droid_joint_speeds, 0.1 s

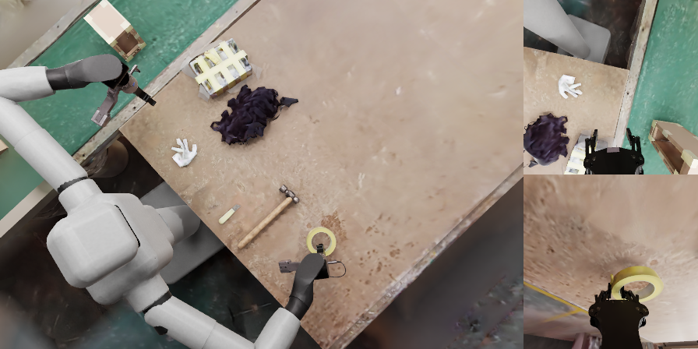R joints 91 65 -119 -81 -38 -33 42, 457 -456 69, 23 -12 -97, 44 90 -1, 21. L joints -25 103 34 -118 7 -47 -71, 271 397 197, 0 0 -100, -33 94 0, 69. Camera 399 -128 1449, 4 4 -100, 80 -60 0

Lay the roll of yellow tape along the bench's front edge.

[0.00, -0.75, 0.04, -0.64, -0.66, -0.19, -0.24, 1.00, 0.00, 0.00, 0.00, 0.00, 0.00, 0.00, 0.00, 0.01]
